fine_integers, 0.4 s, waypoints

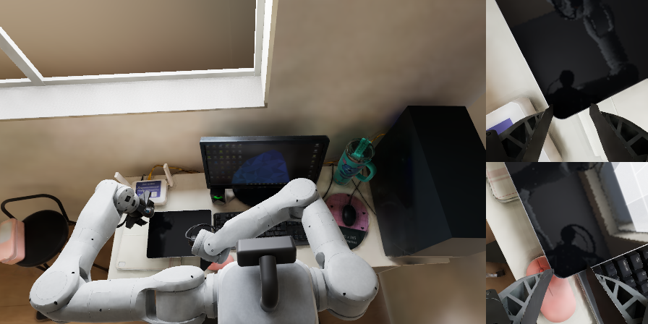R 181 170 69, 16 12 -98, 90 -42 10, 44. L 324 408 84, 3 -15 -99, -89 44 -9, 46. Camera -48 47 1176, 48 -2 -88, -5 -100 -1
18143,17013,6921,-26151,-16910,-3120,4375,32424,40771,8371,16216,-26162,2192,4608

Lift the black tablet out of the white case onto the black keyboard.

19249,6569,6962,-26624,-17702,-2943,4005,31284,28651,8250,16240,-26104,2786,4062
